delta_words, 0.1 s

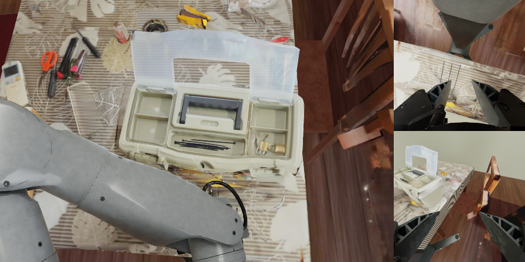R 408 592 86, -29 56 78, 93 -3 37, 78. L -17 766 18, -1 100 -1, -97 -2 -24, 42. Camera 859, -6 94 33, 100 6 0

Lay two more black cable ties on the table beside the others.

L left 4 up 41 away 31 tipaway 1 ccw 11 open 1
